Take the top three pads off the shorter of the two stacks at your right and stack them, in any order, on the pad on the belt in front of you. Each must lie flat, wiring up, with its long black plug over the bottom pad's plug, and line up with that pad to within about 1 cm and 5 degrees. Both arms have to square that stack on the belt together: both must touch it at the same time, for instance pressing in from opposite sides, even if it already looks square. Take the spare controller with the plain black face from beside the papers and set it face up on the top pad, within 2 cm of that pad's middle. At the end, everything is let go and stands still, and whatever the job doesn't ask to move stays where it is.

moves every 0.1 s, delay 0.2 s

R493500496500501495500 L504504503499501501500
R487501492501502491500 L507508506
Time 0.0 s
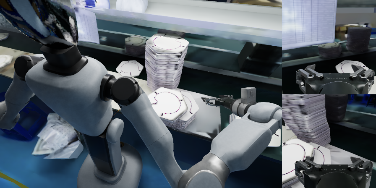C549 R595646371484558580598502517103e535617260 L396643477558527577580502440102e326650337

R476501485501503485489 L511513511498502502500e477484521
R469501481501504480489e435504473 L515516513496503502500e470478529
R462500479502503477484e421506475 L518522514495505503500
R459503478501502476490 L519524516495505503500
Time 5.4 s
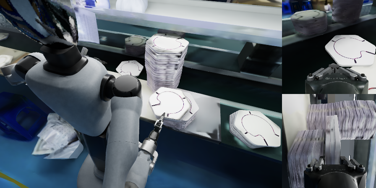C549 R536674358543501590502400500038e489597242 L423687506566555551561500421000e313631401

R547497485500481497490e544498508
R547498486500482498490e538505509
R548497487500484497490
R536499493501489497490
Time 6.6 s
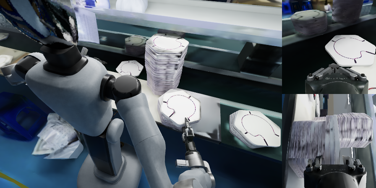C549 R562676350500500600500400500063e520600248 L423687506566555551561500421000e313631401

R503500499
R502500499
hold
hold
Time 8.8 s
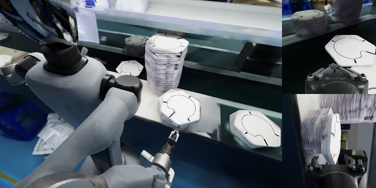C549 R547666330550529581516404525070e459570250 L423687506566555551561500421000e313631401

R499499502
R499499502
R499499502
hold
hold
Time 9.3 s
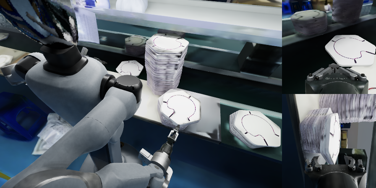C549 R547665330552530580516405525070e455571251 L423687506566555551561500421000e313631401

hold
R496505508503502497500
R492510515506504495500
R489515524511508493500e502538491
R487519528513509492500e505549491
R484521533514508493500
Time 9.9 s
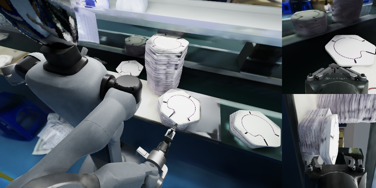C549 R545667334556523579511403520070e454578251 L423687506566555551561500421000e313631401

R486520533513509492500
R499514529509507495500e514548496
R510509528505502499500e528532492
R515502524
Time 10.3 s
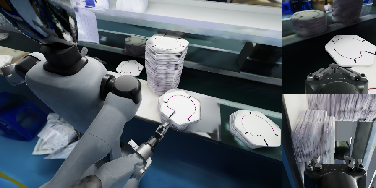C549 R540674346567502574501400503070e454598249 L423687506566555551561500421000e313631401

R515500520
R512498514501500500486e532508492
R510498511501500499486e539504490
R502499509500499500460
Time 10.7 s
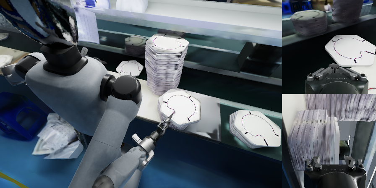C549 R546676354568501573500400500068e462607247 L423687506566555551561500421000e313631401

R500500504500500500460
R500500501501500500460
R500499501501500500464
R500499501501500500464
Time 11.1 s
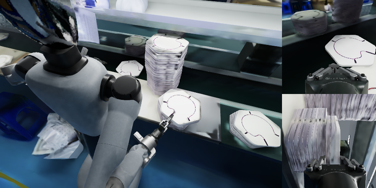C549 R547676356568501573500400501038e470607245 L423687506566555551561500421000e313631401

R500499501501500500463
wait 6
R496486499500497500490
R491474497500495500490
R483475496500488499490e535456490
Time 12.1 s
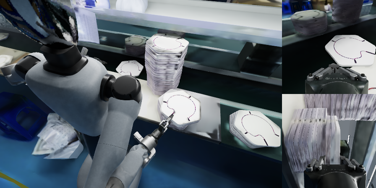C549 R547676356568500574501400500038e472606245 L423687506566555551561500421000e313631401

R478484497501481499490e547460492
R473496497499477499490
R475500493498479499490
R476499494499479499490
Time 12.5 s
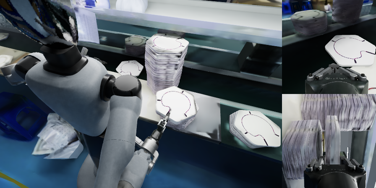C549 R539668355552500586501400499038e483593242 L423687506566555551561500421000e313631401

R476498495500479499490
R475498496500479499490e518491502
R473499498499479499490e513495502
R470498506500479499490
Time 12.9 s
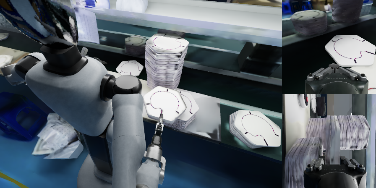C549 R528668353523500597501400500038e496586243 L423687506566555551561500421000e313631401

R465497513500479499490
R462496522501482500490e511508501
R461495529501485500490e503514500
R471494528502490500490
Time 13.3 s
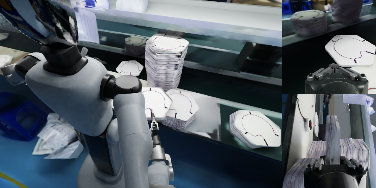C549 R514669356493502600500400502038e503586244 L423687506566555551561500421000e313631401

R478493523502493500490
R476495527501494500490e499516499
R469495534501493500490e499523500
R464492546503493501490
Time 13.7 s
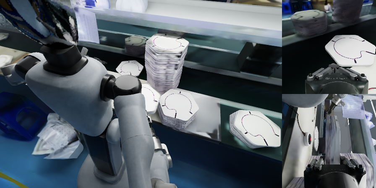C549 R503669364480502598500400501038e505590244 L423687506566555551561500421000e313631401

R462492553503493501490
R463491557503495501490
R465491559503497500490
R469491561503499500490
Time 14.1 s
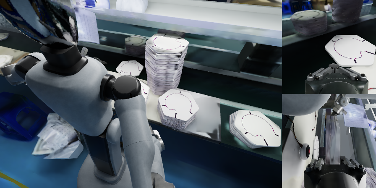C549 R488670382470503595499400503038e507605245 L423687506566555551561500421000e313631401

R472490563503500501490
R478491565502501501490e496570531
R482492566e494570538
R488493567501502501490
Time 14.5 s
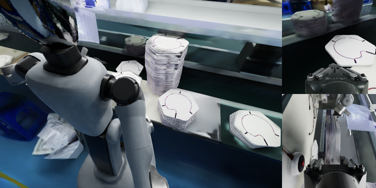C549 R476672406468504595499400504038e506630253 L423687506566555551561500421000e313631401

R492497568500503501490
R498498568499504500490
R502498567499504500490
R504499565499504500490
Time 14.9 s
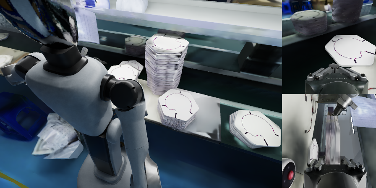C549 R471673432471507595498400507038e501655270 L423687506566555551561500421000e313631401

R504501563499504500490e504535562
R505503559499503500490e511527560
R505504556498502500490
R506506554498503500490
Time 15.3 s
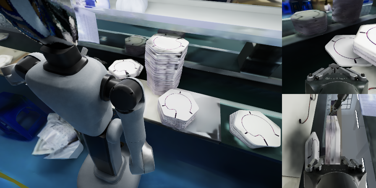C549 R472676456476511597498401511038e499672294 L423687506566555551561500421000e313631401

R508505552499504500490e512511553
R509506550499503500490e520506551
R508507548498502499490
R507506542498502500490
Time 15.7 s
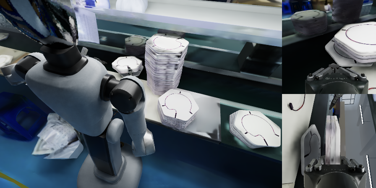C549 R475681477481515597498401515038e501678315 L423687506566555551561500421000e313631401

R505503536499502500490e513499537
R502499520e515497522
R501496508
R498494502
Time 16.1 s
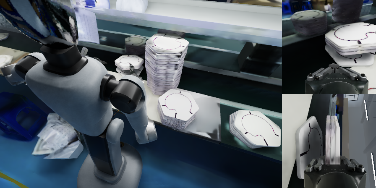C549 R478685492484519597498402519038e505679329 L423687506566555551561500421000e313631401

R499494502
R499493502
R499493502
R499494501
R499495501
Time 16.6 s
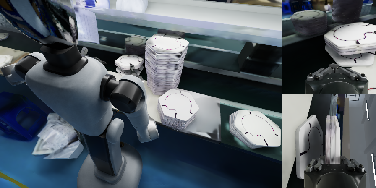C549 R478685492484519597497402519038e507678331 L423687506566555551561500421000e313631401

R500496501
R500498500
hold
hold
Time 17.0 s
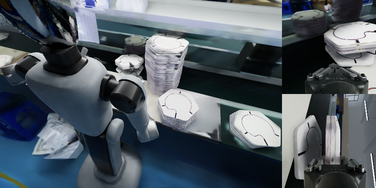C549 R477684493483518597497402518038e507678331 L423687506566555551561500421000e313631401

hold
hold
R497508497
R494516495499499500490
R492522494e511497497
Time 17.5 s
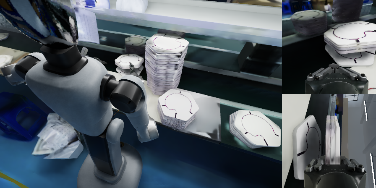C549 R477684493483518597497402518038e507678331 L423687506566555551561500421000e313631401

R493523494497499500490e515496498
R497516497
R500509499
R501505501499500499514
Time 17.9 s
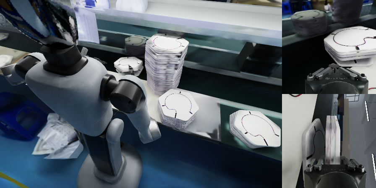C549 R475690490483519597498402519038e510678330 L423687506566555551561500421000e313631401

R500505501497500499505e513496505
R500508501494500498514e516495510
R499513500490499497508
R499514501489499497517
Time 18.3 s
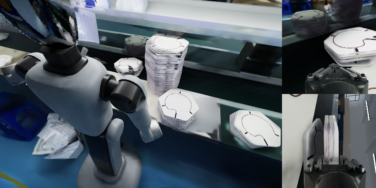C549 R475691491483521596498402521045e512677332 L423687506566555551561500421000e313631401

R500511501489500497512
R500511499489500498513
R500511497489500498508e514494514
R501511491492500498506e517493506
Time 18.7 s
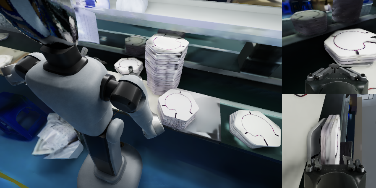C549 R475694492484533593494406532061e514676336 L423687506566555551561500421000e313631401

R503509485494499498500
R504510479495499499500
R505509478
R505510478
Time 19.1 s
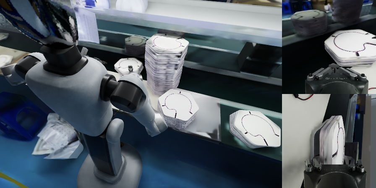C549 R475694489484542589493409541070e519674338 L423687506566555551561500421000e313631401

R505510478
R505513484
R504513491497501499500
R503512495
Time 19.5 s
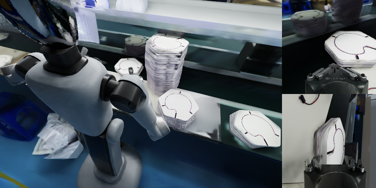C549 R476693483483542589493409541070e522673333 L423687506566555551561500421000e313631401

R502513495
R502513495497500499500
R502513495497500499500
R502511496
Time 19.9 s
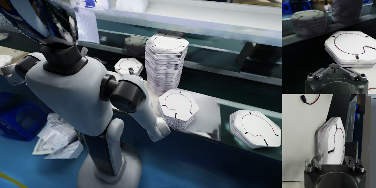C549 R476693481484542590493409541070e522673331 L423687506566555551561500421000e313631401

R501508498
R500504499
R500502499
hold
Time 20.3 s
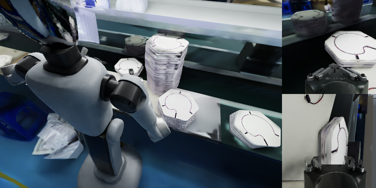C549 R477696481484544589492410543070e522673331 L423687506566555551561500421000e314631401

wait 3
R500501501 L504507506499498500500
R500501502 L507514513498497499500
R499501503 L513524521497495497500
R499499504 L515531528496493497500
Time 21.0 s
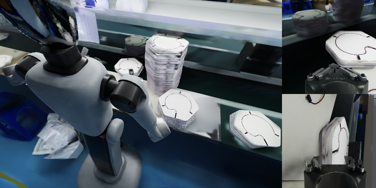C549 R477697480484544588492410543070e522673331 L424688508565555551562499422000e316634402

R499498505 L519533530496492497500e532526518
R499498505 L519530531496491497500e532522519
R499499504 L522523528495490496500
R499499504 L526518525494490495500
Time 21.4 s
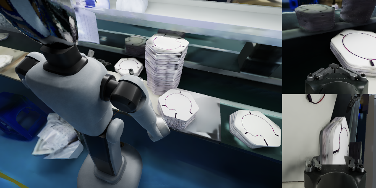C549 R477697481484544588492410544070e522673332 L430698517563555554568494427000e325643406

R499499504 L524512521494491496500
R499498504 L520509518495492497500
R499498508 L515504508498496498500e512501510
R499498511 L512502499e502495508
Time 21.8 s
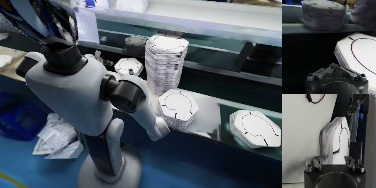C549 R476698482484545588492410544070e521674333 L440705529558555559577484439000e339653412

R498497511 L506501497
R499498509 L508500497
R499498507 L508498497
R499498506 L508499497e498494506
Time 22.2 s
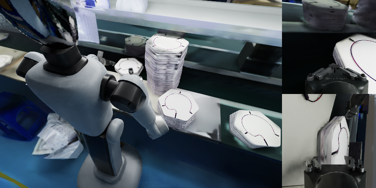C549 R476698485484544588492410544070e520674335 L444707529557556560579482441000e342653415

R499498505e505497506 L506500497e496492507
R499498504e506497505 L504499498
R500498503 L505500497
R500498503 L506499497
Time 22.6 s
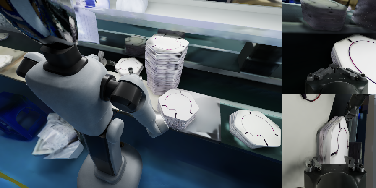C549 R475698486484544588492410544070e521674337 L445706529557555560579482441000e342651416

R500498503 L505499497e498495504
R501498503 L505499497e498495504
R500498502 L505500496
R500498502 L505500497
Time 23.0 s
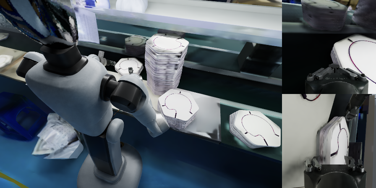C549 R475698487484544588492410544070e521673338 L445706529557555561579483442000e341650417

R500498502 L505500497
R500498502 L504500497
R499498501 L503500497
R499498501 L503500497
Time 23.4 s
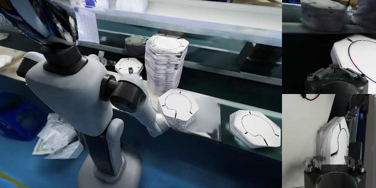C549 R476698487484544588492410544070e521673338 L446706529557555561579483441000e341650417

L503500498
L502500498
L502500498
L502500498
L501500498
hold
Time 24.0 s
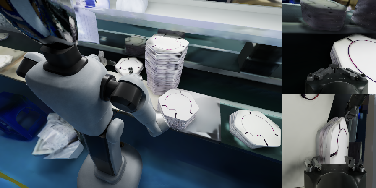C549 R476698487485544588492410544071e521673338 L446706529557555561579483441000e341650417

hold
hold
hold
R501500501
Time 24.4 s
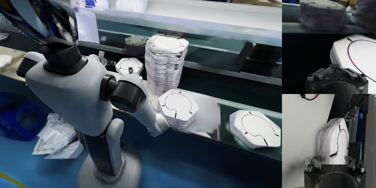C549 R476697487484544588492410543071e521673338 L446706529558555560579482441000e341649417

hold
R502500502
R503500502
R503500502 Le497494505
R502500501 Le497494505
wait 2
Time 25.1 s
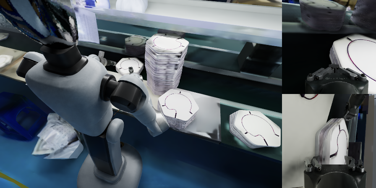C549 R476697488484544588492410543071e521673339 L447706528558555560579482441000e340649418

hold
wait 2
R501500493 L488500503
R501500485 L477499505500501501500
R507497476500503500500 L461494496503504504500
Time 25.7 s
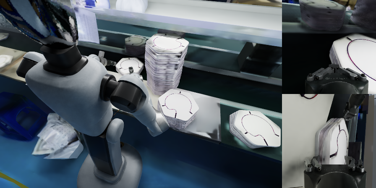C549 R476697488484544589492410543071e522673338 L447706528558555560578482441000e339647418

R513496472500507500500 L451489487506507507500
R517489473501509500500 L459484470507508508500
R520486475502511500500 L473477459507509507500
R523483476502512500500 L486469451505508506514
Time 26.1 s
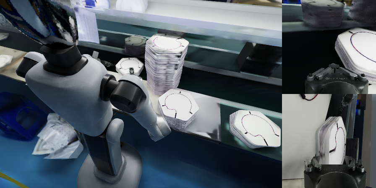C549 R479693481490542590495409541071e522673331 L433705522559557557574489434000e328639414

R521484475501512500500 L488463452505506505507
R518486479501510500500e481505477 L485454457503504503511
R515490482501508500500e475507478 L477451462502502502506
R508498488500505501500 L470445471503501502517
